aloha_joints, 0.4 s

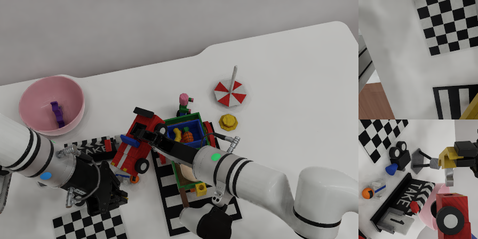R joints 25 110 -143 -98 -12 37 -53, 397 55 187, 67 57 -48, 19 49 85, 30. L joints -45 -84 115 67 -95 -86 -107, 305 123 178, -20 -48 -86, 97 -19 -12, 5. Camera 111 68 804, 45 -11 -89, -25 -97 0
[-0.789, -1.473, 2.008, 1.175, -1.651, -1.493, -1.867, 0.09, 0.433, 1.915, -2.498, -1.714, -0.210, 0.642, -0.920, 0.50]

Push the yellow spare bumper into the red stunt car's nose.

[-0.813, -1.489, 2.006, 1.143, -1.647, -1.484, -1.852, 0.00, 0.433, 1.915, -2.498, -1.714, -0.210, 0.642, -0.920, 0.00]
